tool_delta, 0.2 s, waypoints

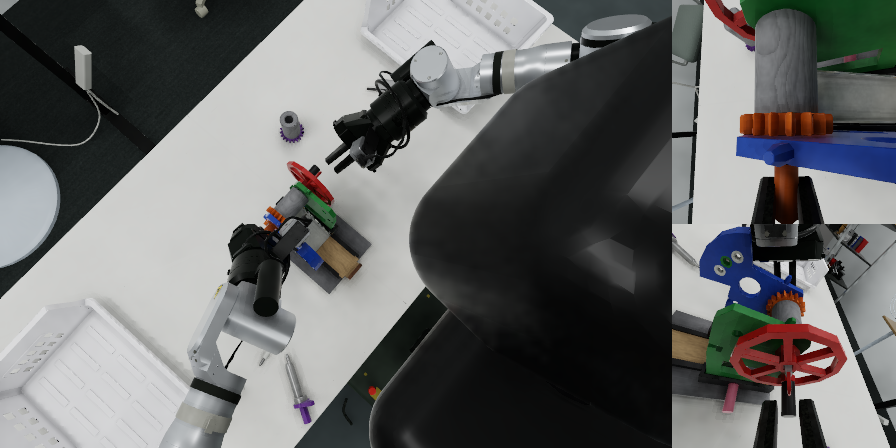R -2 758 275, -75 44 -49, -66 -52 55, 18. L -148 779 124, -8 78 62, 66 51 -55, 16. Camera 932, 0 98 19, 100 0 0

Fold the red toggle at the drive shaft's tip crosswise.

R502501500500500500499 L500500500500500500484
